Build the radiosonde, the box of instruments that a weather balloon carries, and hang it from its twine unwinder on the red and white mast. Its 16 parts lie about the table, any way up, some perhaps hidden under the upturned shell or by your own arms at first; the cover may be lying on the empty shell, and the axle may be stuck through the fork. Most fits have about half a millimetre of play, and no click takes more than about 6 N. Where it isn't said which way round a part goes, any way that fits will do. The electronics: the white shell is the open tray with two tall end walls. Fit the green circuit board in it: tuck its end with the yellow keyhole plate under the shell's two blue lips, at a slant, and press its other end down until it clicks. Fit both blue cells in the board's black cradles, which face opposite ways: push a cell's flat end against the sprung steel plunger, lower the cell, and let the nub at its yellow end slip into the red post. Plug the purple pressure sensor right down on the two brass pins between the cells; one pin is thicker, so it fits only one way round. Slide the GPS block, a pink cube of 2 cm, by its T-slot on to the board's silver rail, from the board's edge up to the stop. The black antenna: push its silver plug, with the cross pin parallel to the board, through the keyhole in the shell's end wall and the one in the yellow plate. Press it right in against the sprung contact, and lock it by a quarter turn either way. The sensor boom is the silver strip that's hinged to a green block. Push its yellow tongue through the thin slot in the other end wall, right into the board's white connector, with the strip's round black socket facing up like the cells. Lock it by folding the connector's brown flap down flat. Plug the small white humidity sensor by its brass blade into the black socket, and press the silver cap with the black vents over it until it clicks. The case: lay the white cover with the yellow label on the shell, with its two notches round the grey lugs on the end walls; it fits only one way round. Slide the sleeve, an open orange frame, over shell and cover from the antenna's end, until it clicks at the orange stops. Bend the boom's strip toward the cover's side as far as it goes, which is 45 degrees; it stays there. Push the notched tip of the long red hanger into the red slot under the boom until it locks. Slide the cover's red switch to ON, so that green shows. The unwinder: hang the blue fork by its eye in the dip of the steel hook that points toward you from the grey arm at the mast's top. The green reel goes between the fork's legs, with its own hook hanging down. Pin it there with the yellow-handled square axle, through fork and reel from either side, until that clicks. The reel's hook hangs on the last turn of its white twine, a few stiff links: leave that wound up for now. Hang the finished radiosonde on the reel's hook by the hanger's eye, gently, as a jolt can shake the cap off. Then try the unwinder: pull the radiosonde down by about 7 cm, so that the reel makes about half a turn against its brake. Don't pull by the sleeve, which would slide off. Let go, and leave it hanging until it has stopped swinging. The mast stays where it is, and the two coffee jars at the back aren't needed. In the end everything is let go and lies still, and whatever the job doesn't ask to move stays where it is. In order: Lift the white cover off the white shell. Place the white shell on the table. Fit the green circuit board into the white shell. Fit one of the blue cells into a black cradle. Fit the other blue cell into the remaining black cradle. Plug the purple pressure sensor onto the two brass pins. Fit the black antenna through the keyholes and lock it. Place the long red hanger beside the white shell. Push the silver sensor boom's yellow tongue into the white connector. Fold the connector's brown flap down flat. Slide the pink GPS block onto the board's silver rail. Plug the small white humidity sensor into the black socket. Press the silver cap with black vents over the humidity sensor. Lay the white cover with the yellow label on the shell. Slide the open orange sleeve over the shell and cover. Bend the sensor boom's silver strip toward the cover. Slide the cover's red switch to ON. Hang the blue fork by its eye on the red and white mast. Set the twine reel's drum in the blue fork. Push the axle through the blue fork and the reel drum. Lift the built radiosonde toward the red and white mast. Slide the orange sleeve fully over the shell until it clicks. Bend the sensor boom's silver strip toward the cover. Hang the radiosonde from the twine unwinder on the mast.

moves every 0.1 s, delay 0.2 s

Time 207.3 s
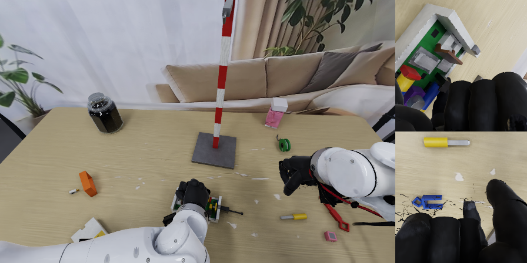C548 R563623308449584482458458420028e616553225 L491647308473596509522497597067e417581250

R534505503499515487500
R533505502499515488500
R533506499500515488500
R534506497500515487500
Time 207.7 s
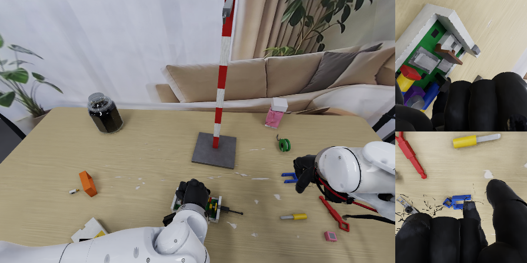C548 R576624310461592491437466430028e616553227 L491647308473596509522497597067e417581250

R533506493499515487500
R533506492499515488500
R530507490499514490500
R526508488499513492500
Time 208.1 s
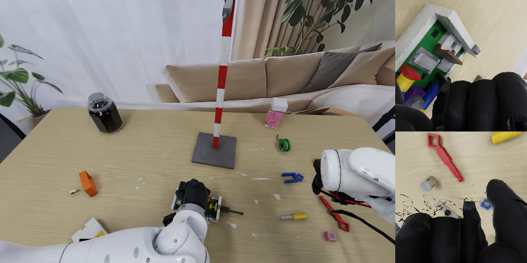C548 R591626309479598498418482445028e615555229 L491647308473596509522497597067e417581250

R521506490499511493500
R515505490499509495500
R512504492500507496500
R510504493500505497500
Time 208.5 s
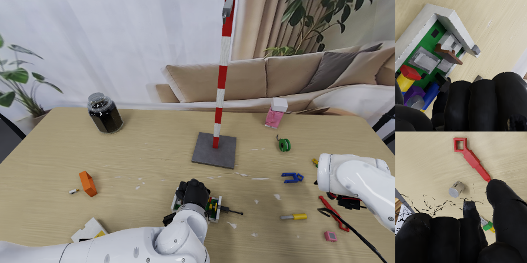C548 R600627306491600500409492458028e611564225 L491647308473596509522497597067e417581250

R508504494499504498500
R507503495499504498500
R506502496500503498500e491514492
R506502495500503498500e490516491
